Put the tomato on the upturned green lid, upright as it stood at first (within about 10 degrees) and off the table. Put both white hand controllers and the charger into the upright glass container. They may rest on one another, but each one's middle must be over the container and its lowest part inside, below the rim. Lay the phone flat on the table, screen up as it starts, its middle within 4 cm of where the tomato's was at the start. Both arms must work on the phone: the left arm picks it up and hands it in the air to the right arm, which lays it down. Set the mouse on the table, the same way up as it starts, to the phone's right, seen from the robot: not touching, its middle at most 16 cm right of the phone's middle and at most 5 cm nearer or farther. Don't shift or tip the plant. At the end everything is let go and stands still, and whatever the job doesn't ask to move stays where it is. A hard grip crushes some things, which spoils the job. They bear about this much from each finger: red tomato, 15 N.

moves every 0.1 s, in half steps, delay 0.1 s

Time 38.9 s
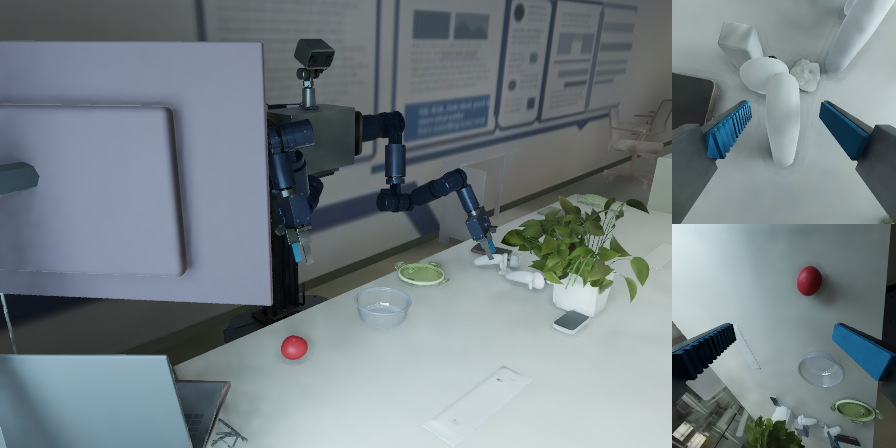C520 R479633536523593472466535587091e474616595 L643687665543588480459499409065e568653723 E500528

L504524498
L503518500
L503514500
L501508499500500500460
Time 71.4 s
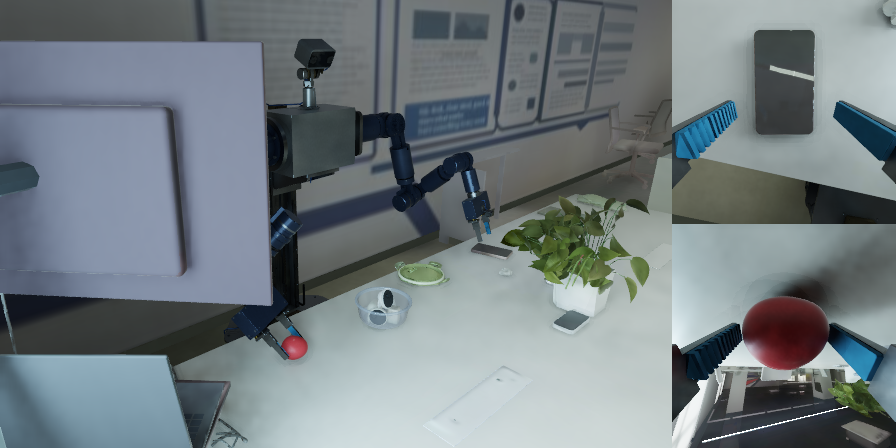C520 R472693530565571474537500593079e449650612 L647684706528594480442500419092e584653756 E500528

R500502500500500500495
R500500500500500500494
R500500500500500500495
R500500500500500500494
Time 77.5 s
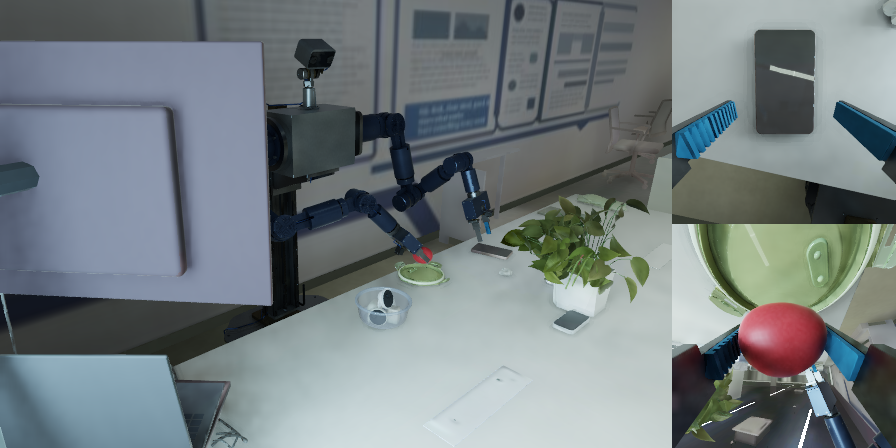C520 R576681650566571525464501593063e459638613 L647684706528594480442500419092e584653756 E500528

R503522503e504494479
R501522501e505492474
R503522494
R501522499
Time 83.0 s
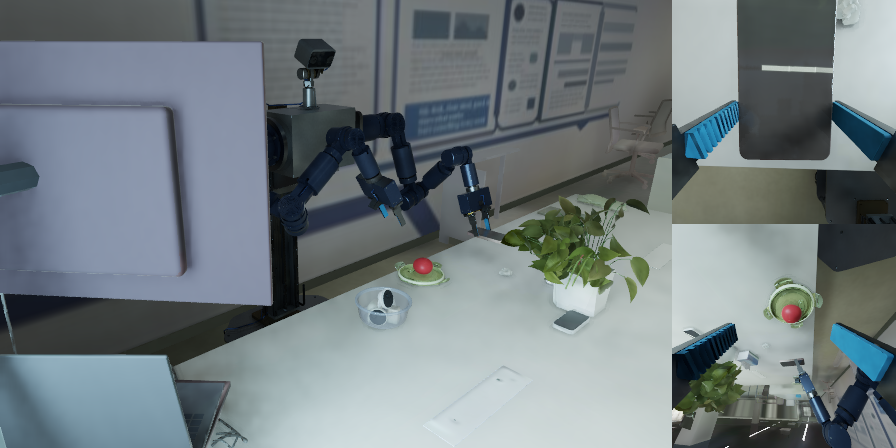C520 R547638627543588522452501588088e468614584 L640675698522593470423498437084e588651755 E500528

L473470477496520499490
L496492496
hold
hold
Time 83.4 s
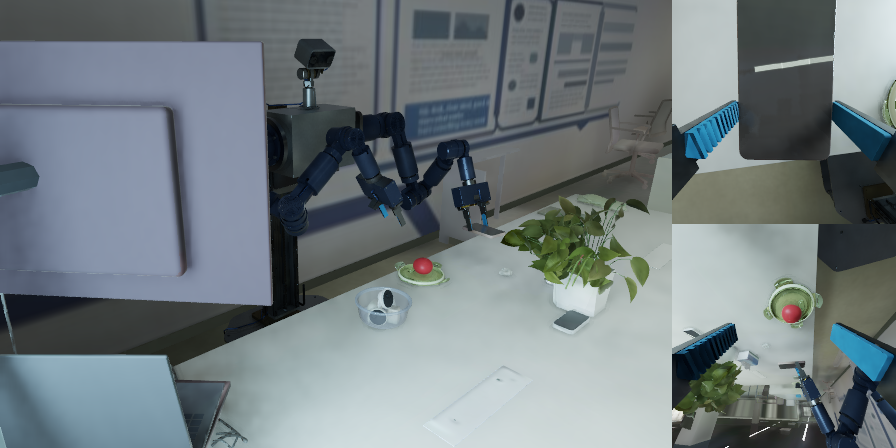C520 R547638627543588522452501588088e468614584 L637671695519592467417497444084e590650753 E500528

hold
L490500482500508503490e503498489
L460500434499528507490e508494463
L421494377495552509490e511488430
L382480337493576510490e514478402
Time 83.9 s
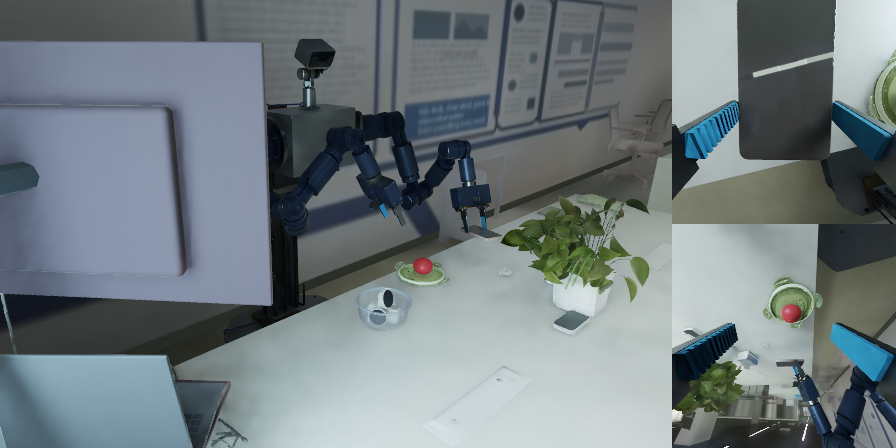C520 R547638628543588522452501588088e468614584 L628671682508593463407493463084e592648744 E500528

L348460321493594507490e516462379
L323440330492602503490e512446370
L312428355491606497490e504432368
L318424392493604490490e497422376
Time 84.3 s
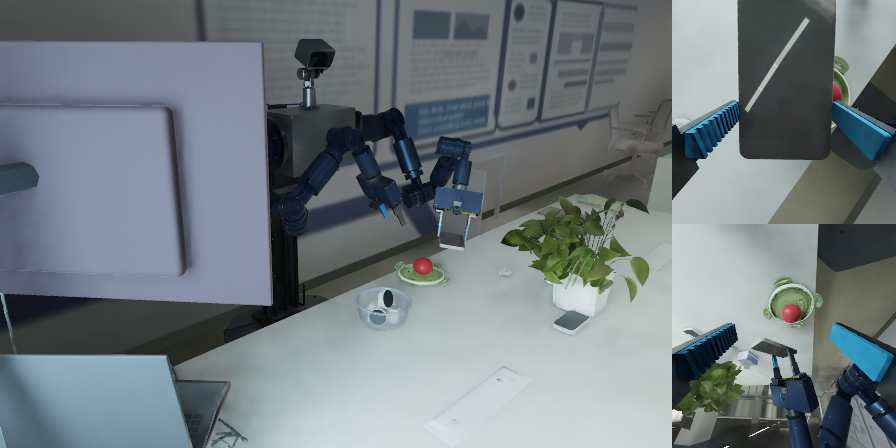C520 R547638628543588522452501588088e468614584 L596662650479591464405490530084e594640723 E500528

L336430428497594486490e492416390
L366444458500578483490e487420410
L406460479500558486490e486436434
L447476491500534492490e491462463
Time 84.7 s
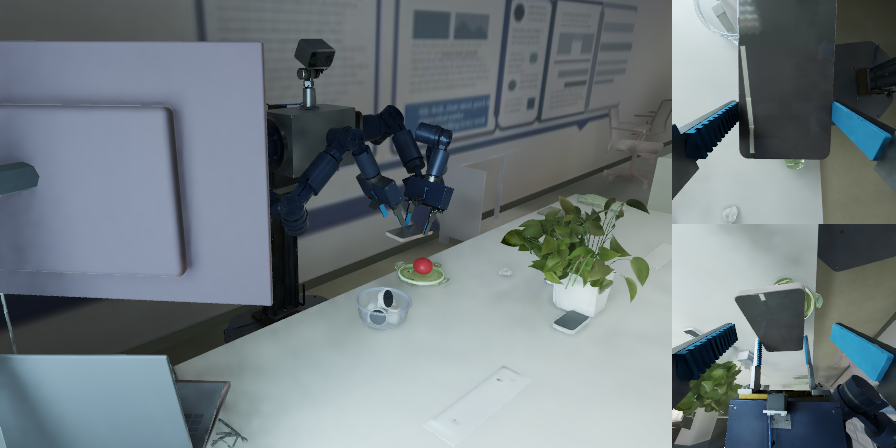C520 R547638627543588522452501588088e468614584 L563649636469593481444499583084e592625701 E500528

L483490498500512497490e497484486
hold
hold
hold
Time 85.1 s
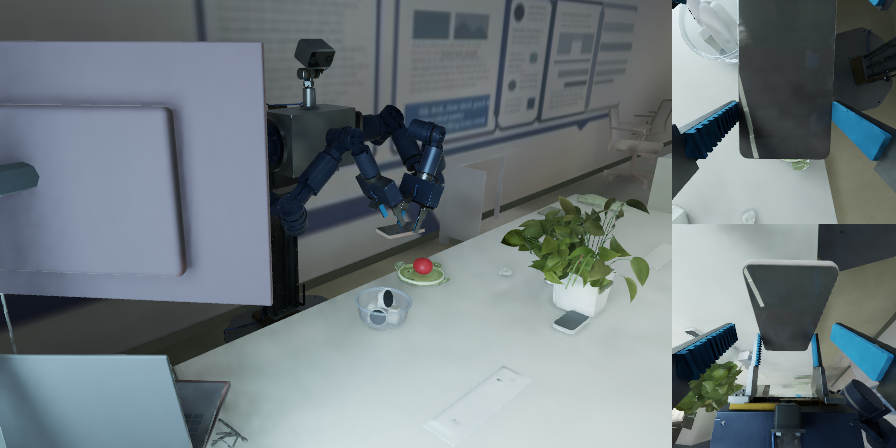C520 R547638627543588522453501588088e468614584 L559647635470594484453500588084e591620697 E500528

hold
R502508504
R500516508
R500520508501502501500
R503522506e495526520
R502522504e493528521 Le516490504
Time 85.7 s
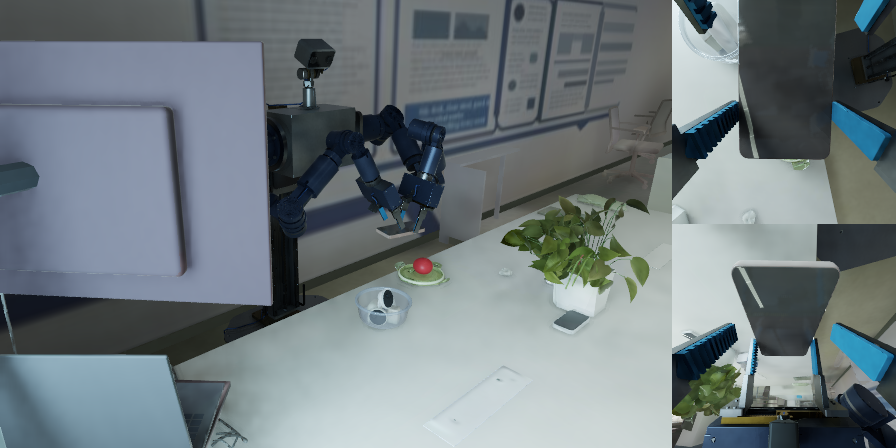C520 R547641628543588522454501589088e467616585 L559647635470594484453500588084e592620697 E500528

R502522504 Le517488505
R503522503
R503522503
R503518503
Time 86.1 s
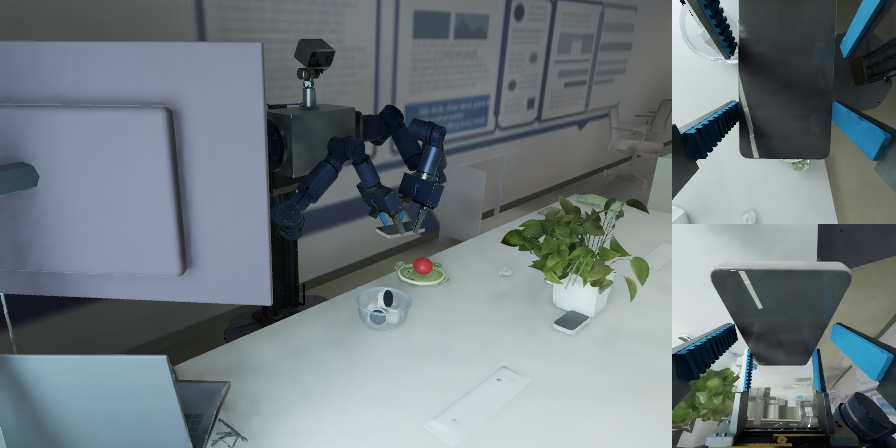C520 R547647629543588522454500589088e466621588 L558647634469594484453500588084e593619697 E500528

R501514501
R500506500500502500480
R500500500500502500480
R500500500500500500485
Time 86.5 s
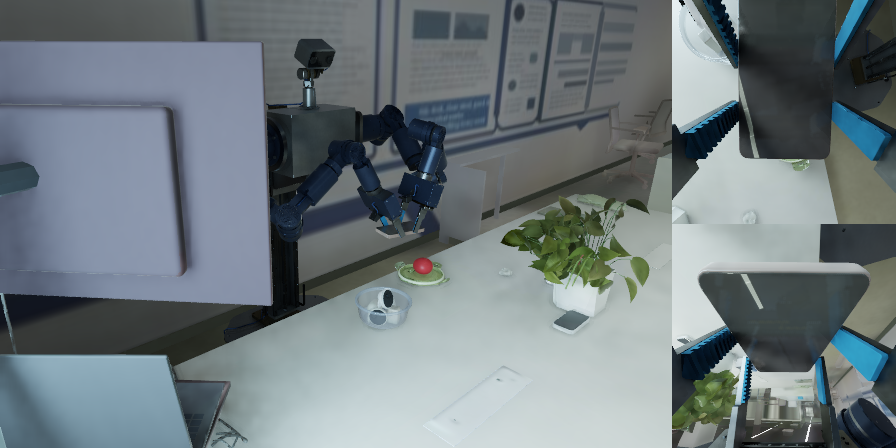C520 R548648629543588522454501589084e465622588 L558647634469594484453500588084e593619697 E500528

R500500500500500500485
R500500500500500500485
L499500499500498500514
L500500500500498500509
Le507494501
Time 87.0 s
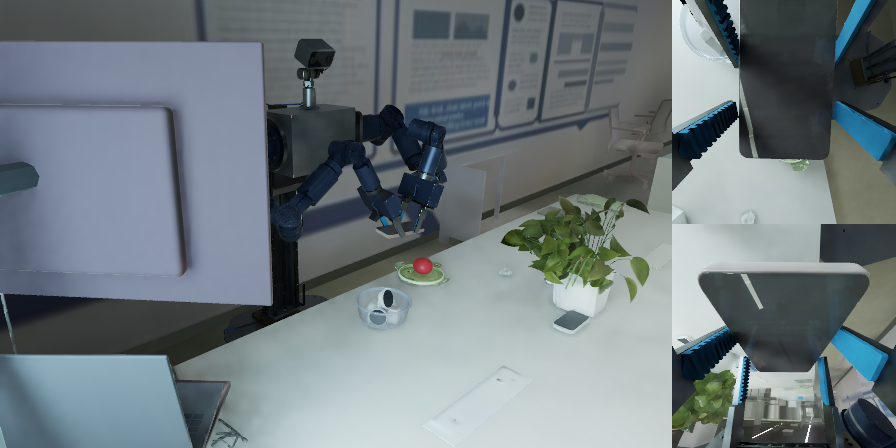C520 R548648629543588522454501589084e465622588 L558647634469594484452500588093e593619697 E500528

hold
hold
hold
L500488500
L499476499
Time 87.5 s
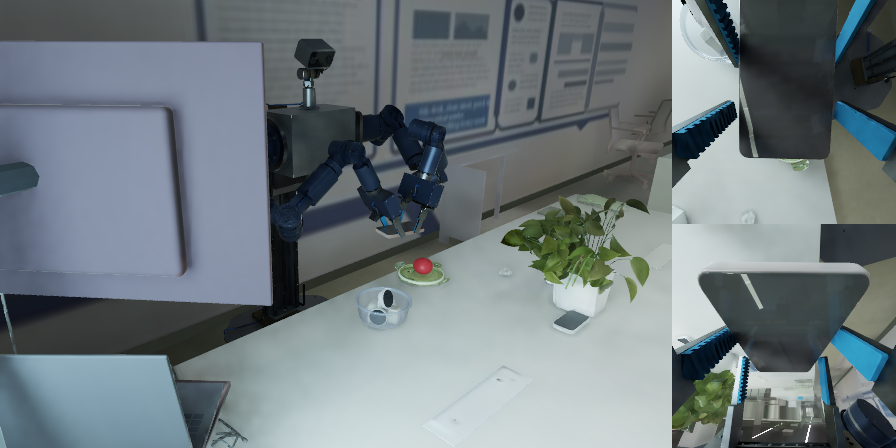C520 R548648629543588522454501589084e465622588 L558646634470594484452500588092e594618697 E500528

L500474500
L506474503
L511476505
L513476507e524472504
